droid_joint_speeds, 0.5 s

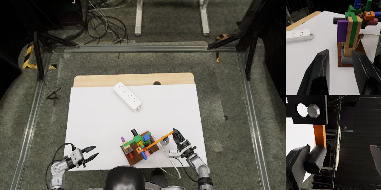R joints 7 -45 6 7 -57 -30 -23, 273 -199 187, 86 49 -14, 12 7 99, 80. L joints 23 56 13 -4 -43 -15 -64, 193 184 218, 47 -85 -25, -88 -48 0, 29. Camera 65 -42 1196, 38 0 -92, -3 -100 -1

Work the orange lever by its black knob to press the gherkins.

[0.37, -0.13, -0.35, -0.79, 0.38, 0.23, 0.48, 0.00, 0.00, 0.00, 0.00, 0.00, 0.00, 0.00, 0.00, 0.64]
